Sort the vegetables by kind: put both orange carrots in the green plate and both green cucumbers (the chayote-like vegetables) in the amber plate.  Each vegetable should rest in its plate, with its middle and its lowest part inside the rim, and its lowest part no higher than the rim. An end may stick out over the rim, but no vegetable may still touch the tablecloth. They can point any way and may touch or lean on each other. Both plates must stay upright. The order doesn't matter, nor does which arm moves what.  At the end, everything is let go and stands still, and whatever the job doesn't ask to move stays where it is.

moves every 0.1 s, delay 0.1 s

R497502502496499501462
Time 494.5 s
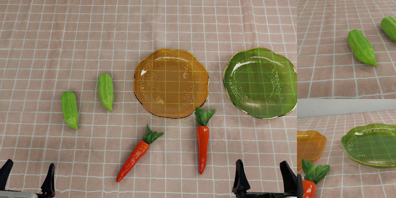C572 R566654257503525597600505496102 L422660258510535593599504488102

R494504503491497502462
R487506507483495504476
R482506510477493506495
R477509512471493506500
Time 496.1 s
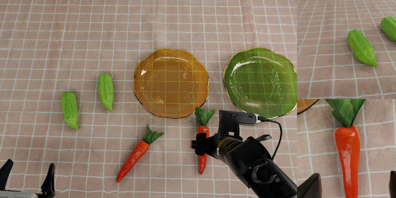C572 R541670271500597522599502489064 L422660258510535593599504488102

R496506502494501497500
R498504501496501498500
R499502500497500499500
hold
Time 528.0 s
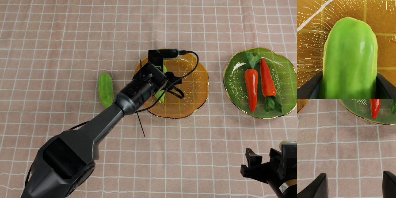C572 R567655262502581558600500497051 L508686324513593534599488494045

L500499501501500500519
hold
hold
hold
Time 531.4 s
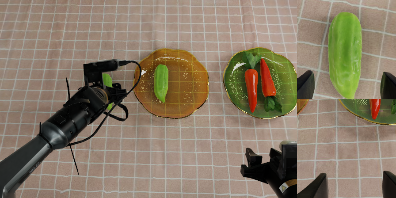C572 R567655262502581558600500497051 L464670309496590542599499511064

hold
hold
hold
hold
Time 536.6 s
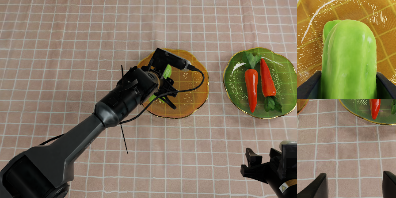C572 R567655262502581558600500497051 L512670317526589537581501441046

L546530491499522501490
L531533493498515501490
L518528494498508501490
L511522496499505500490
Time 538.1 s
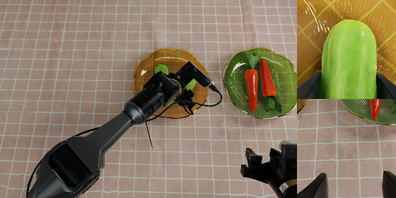C572 R567655262502581558600500497051 L525685316531590530567502426046

L503502495
L503500496
L503500497
L503500497
L502500497
L502500497
L502500497
L502500497
L502500497
L502500497
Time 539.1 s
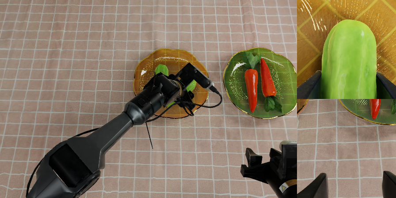C572 R567655262502581558600500497051 L525686315531590529566501425046

L502499498
L501498499
L501498500
hold
L500498500
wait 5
L501498500500500500522
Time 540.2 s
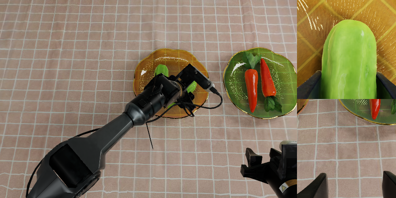C572 R567655262502581558600500497051 L525686314531590529566501425046

L501498500500500500522
L500498500500500500519
hold
hold
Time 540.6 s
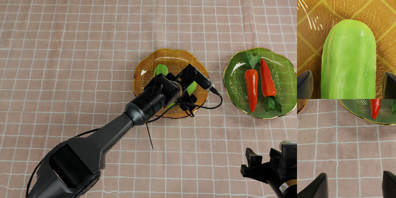C572 R567655262502581558600500497051 L525686314531590529566501425067

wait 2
L500490500
L500481500501500499500
L497464497502500498500
L494450494502500497500
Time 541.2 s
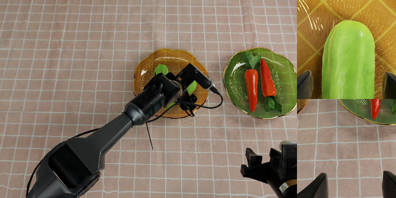C572 R567655262502581558600500497051 L525682314532590529566501425067

L486443486
L478445478499500501500
L473459475498500503500
L473470475497499503500
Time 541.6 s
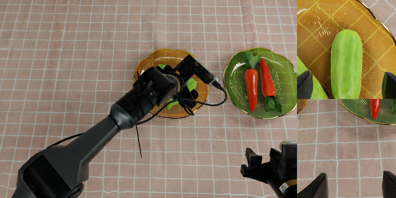C572 R567655262502581558600500497051 L521662309535588531566501425067

L477483480497499503500
L480491484497499503500
L485496489498500503500
L489499492498500502500
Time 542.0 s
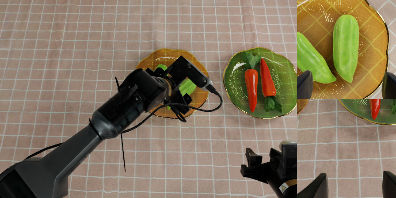C572 R567655262502581558600500497051 L515656304533589530566501425067

L492501496
L494502498
L495503499
L496503500
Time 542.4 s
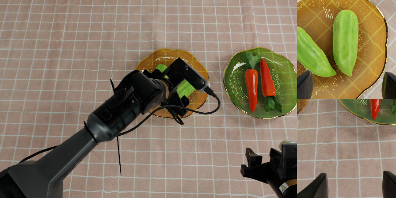C572 R567655262502581558600500497051 L514655303533590529565501424067

L496503500
L496503499
L496503499
L496503499
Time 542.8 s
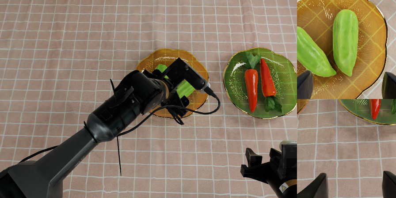C572 R567655262502581558600500497051 L514655303533590529565501424067

L496503500
L496502500
L497502500
L498502499
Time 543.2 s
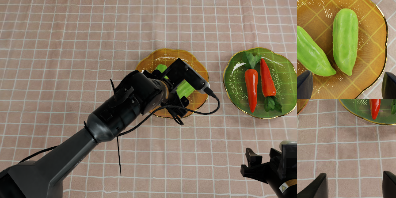C572 R567655262502581558600500497051 L514655303533590529565501424067

L498502499
L497502500
L497502500
L497502500
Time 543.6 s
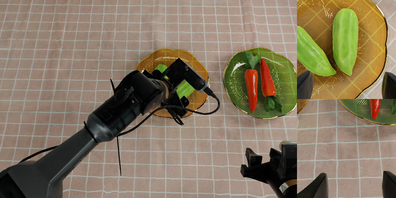C572 R567655262502581558600500497051 L514655303533590529565500424067

L498502499
L498502499
L498502499
L497502500
L497502500
L497502500
L498502500
L498501500
L498501500
L498501500
L498501500
done
